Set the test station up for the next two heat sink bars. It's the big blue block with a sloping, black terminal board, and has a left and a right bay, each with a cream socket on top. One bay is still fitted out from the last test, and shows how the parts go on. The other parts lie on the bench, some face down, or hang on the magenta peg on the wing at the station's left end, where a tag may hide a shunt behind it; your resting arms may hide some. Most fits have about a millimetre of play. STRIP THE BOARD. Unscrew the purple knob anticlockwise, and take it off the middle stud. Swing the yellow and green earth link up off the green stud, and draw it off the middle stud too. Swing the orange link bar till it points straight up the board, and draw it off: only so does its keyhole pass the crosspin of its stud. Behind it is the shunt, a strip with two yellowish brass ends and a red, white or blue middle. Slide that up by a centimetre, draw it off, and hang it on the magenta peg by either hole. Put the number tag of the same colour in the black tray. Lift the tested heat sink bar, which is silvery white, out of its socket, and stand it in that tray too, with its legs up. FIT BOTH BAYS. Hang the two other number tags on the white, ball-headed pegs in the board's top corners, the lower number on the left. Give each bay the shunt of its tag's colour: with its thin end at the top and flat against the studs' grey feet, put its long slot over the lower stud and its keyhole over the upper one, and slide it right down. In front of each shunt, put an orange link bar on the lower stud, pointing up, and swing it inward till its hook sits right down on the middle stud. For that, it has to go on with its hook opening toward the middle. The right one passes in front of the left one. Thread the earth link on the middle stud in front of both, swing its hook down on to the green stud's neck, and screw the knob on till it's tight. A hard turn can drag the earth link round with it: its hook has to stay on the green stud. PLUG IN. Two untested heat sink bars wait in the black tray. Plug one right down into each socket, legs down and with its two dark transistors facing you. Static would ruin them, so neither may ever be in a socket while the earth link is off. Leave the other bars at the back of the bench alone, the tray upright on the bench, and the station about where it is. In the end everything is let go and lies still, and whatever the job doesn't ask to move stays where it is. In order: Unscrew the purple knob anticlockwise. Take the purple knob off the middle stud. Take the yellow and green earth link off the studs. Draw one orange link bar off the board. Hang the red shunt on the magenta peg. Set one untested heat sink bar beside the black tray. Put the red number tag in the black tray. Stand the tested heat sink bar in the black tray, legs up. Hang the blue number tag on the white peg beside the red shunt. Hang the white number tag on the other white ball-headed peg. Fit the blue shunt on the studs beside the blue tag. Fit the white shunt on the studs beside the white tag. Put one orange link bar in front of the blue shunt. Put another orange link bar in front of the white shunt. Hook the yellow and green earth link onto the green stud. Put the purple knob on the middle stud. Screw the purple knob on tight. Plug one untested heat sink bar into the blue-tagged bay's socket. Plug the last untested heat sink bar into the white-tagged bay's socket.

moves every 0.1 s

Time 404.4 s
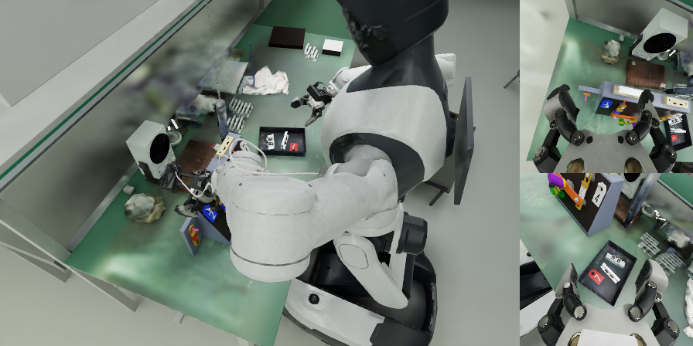C552 R535705482418544463452481585108e657649479 L443678365429566525512476596111e503584291

R499503501492505493500 L498511464507493492500
R499502501495504496500 L499506478505496495500
R499501501495504497500 L499508480505496497500
R499502501492505495500 L501515474507496496500
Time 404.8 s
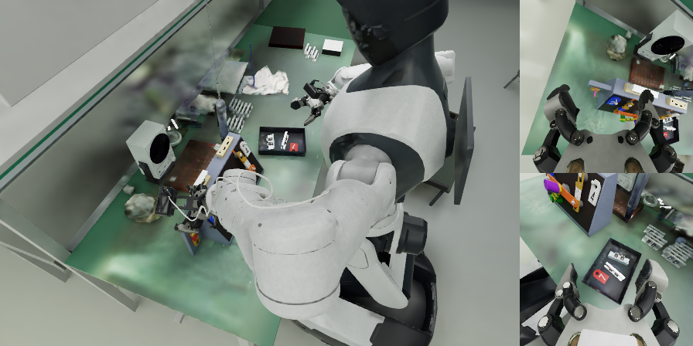C552 R534705483418546464457493590108e656647481 L443683355433569527505467594111e510587283

R498503501492506494500e497493508 L502519468508495495500e518505484
R499502501495504496500 L501511478504496497500
R500502500495503496500 L502513480504497497500
R499502501493505494500 L504519477508497497500
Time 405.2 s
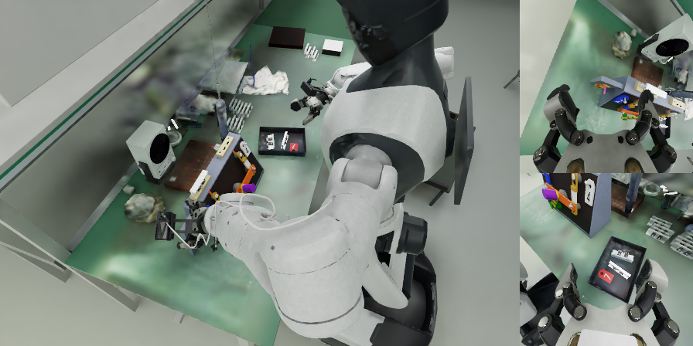C552 R534706484419548466464505593108e655645483 L444689346435570531499458591111e514588279

R498502502492506494500 L505524469508495496500
R499501500495503496500 L504516480504497497500
R499502501495504496500 L505517482504498498500
R498502502493506495500 L508522481508498498500
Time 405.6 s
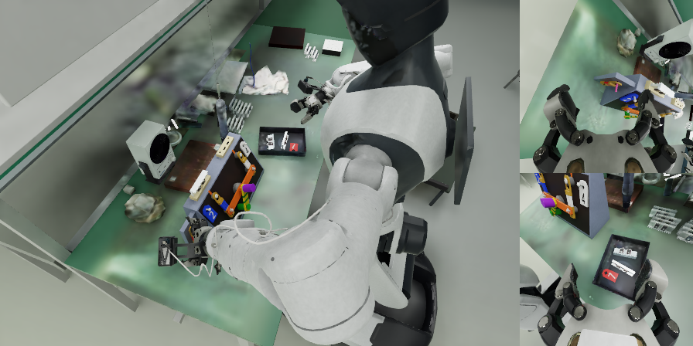C552 R533707484420550467471516594108e654644485 L446697338437569536494450586111e515589278

R499503501492506494500 L510529475508496496500
R499502500495503496500 L507520483504497497500e495505500
R499502500495504496500 L508520486505498498500e494507500
R499502502493506495500 L511522486507499498500
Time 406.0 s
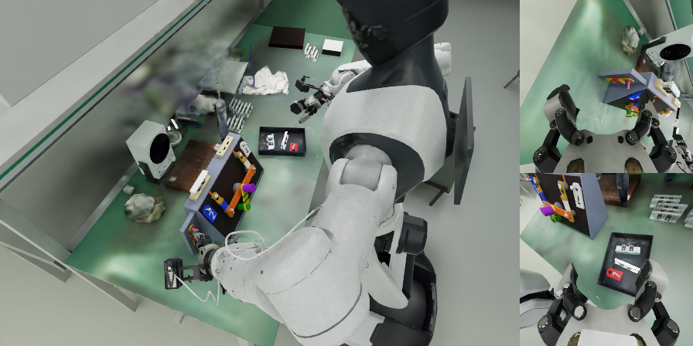C552 R533708485421552468480527594108e653643487 L450705332438567541490442581111e514593277

R499502501494505495500 L512526483506498497500
R499502501495504496500 L509521487505498498500
R499501500497502498500 L506512492503499499500
R498502501494505496500 L503505496
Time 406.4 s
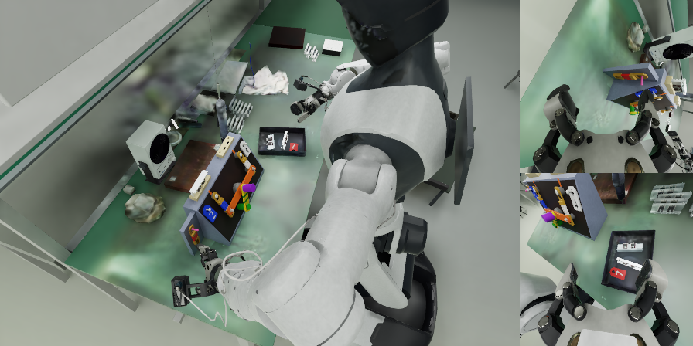C552 R532708485422554469487535593108e652643488 L453712327439566544488437577111e513598275

R498504502489509492500
R498505501488511491500
R497505502488511491500
R496504500487510491500
